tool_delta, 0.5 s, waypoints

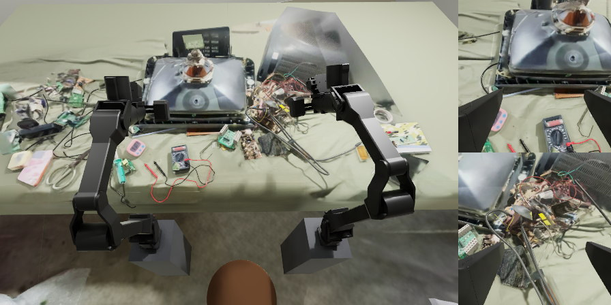R 271 607 595, -19 69 69, 97 1 26, 84. L -273 580 544, 2 63 78, 100 -3 0, 86. Camera 874, 0 84 54, 100 0 0

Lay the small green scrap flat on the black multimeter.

R470555459482505518502 L500500500500500500499
